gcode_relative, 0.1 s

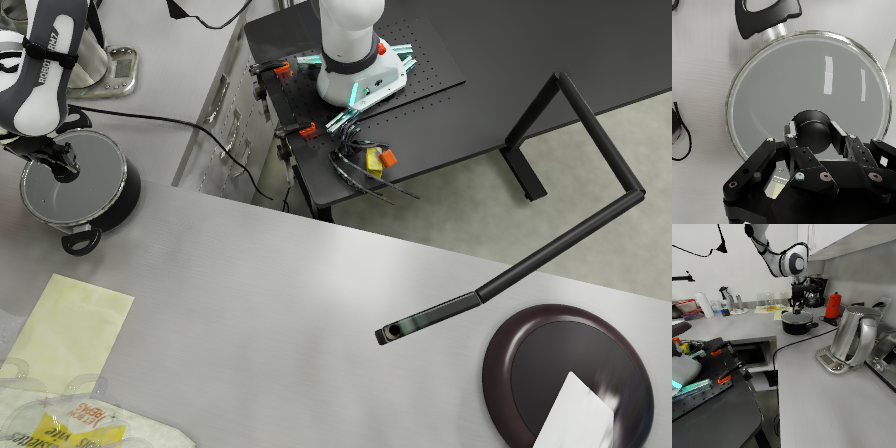R 11 -679 151, 1 2 -100, 48 88 2, 44. Camera 639 -290 1005, -30 13 -95, 38 92 0

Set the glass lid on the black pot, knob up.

G91 G1 X0.0 Y0.0 Z0.0 A0.0 B0.0 C0.0 S4.8
